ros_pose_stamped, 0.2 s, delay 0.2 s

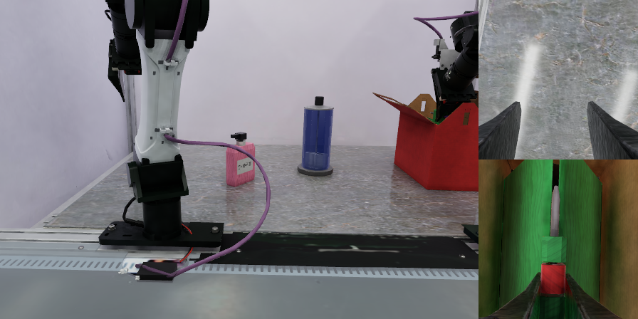R 384 -322 168, 77 -3 -64, -3 -100 2, 14. L 259 424 228, 62 17 -77, 25 -97 -1, 43. Camera -551 157 300, 96 4 -26, 4 -100 0
right_pose: {position: {x: 0.3839, y: -0.3221, z: 0.1683}, orientation: {x: 0.905, y: -0.008, z: 0.424, w: 0.015}}
right_gripper: {position: 0.0139}
left_pose: {position: {x: 0.2593, y: 0.4242, z: 0.2278}, orientation: {x: -0.933, y: -0.118, z: -0.337, w: 0.046}}
left_gripper: {position: 0.0435}

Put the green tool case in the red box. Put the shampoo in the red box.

right_pose: {position: {x: 0.3789, y: -0.2832, z: 0.1664}, orientation: {x: 0.905, y: 0.034, z: 0.424, w: -0.010}}
right_gripper: {position: 0.0000}
left_gripper: {position: 0.0444}
